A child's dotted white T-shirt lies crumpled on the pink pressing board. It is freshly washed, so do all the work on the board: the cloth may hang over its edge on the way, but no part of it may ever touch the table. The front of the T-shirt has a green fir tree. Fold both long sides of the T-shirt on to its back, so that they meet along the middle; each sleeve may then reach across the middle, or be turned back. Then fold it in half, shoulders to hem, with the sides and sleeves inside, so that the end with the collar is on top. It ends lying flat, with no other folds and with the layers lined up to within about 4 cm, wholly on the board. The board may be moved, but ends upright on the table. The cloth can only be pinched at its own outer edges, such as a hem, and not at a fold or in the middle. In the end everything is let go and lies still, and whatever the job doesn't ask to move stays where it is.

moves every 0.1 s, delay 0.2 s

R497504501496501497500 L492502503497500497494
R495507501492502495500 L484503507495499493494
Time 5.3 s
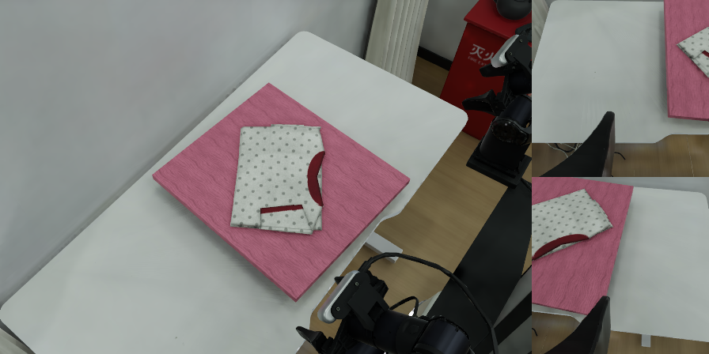C556 R606718456436565541552498586100 L517716336440562551563498578100

R488516502482505488484 L467509521488500489480
R482522503473508483484 L454513533484501486482
R476525504468512479479 L453518545482504489476
R482515504479509487486 L467513537488504495483
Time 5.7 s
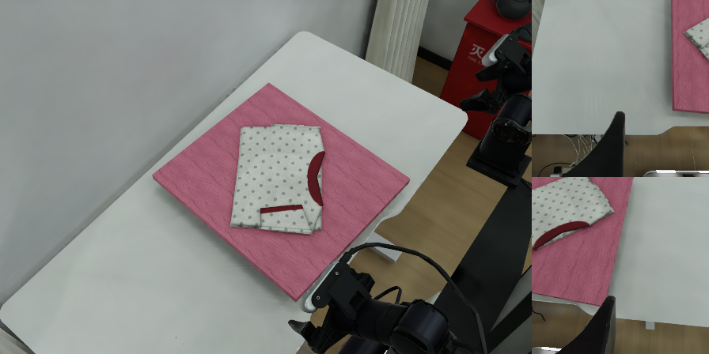C556 R604723456447579531555505583085 L510720340448575541563500578079

R479513504480511486493 L469514546489505498492
R470517508478514482483 L472519557488507499486
R459523511473519477484 L476526569488510499486
R444528516476522478476 L486531574490513500481
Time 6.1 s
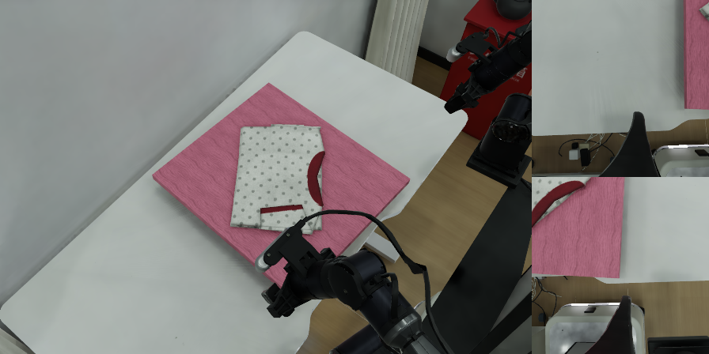C556 R599729457465593514565513574067 L500726351456585531567508574059

R435532520479523479483 L494534575492514501488
R430536522485522483481 L503538573494514501486
R429539522489521486488 L510540572495514500491
R431542521493519490494 L518542569497514500495
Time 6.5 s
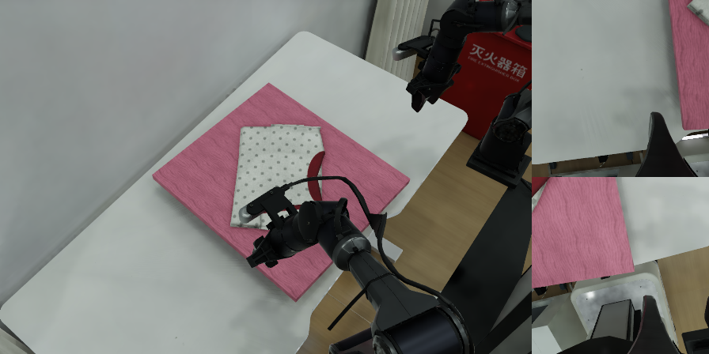C556 R582739462494599491584510553037 L496738373462590522577518561036

R432545520495517493500 L523544567497515499500
R434547519497515495500 L529546563498515498500
R434548518498515497500 L533548559499515498500
R437549517499514499500 L538549553500514498500
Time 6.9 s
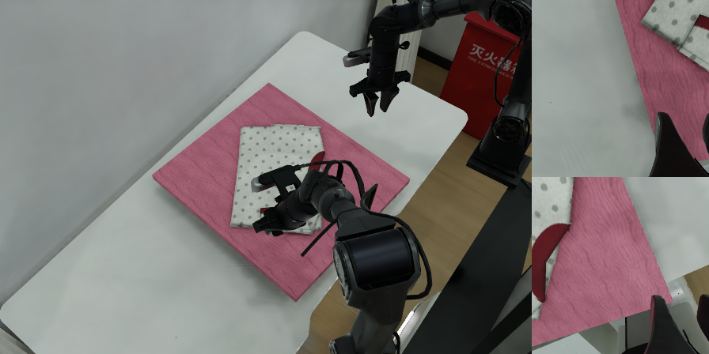C556 R557756470504598483594502533029 L502755397467592522587521544029

R440548515500513500500 L540548548500513497500
R454538511500510501500 L533538536500510497500
R466528507500507501500 L525527526501507497500
R482515503500504501500 L514514515501503499500
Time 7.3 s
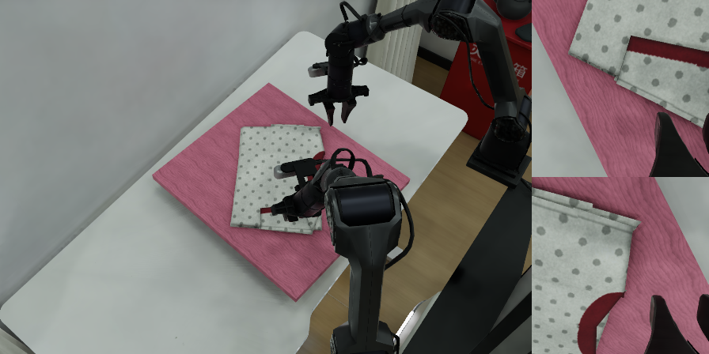C556 R539770475503598482598501521029 L512770410472593524593520531029

R491506501 L508506510
R496502499 L505502506
R496501499 L504501505
R497501499 L503501504
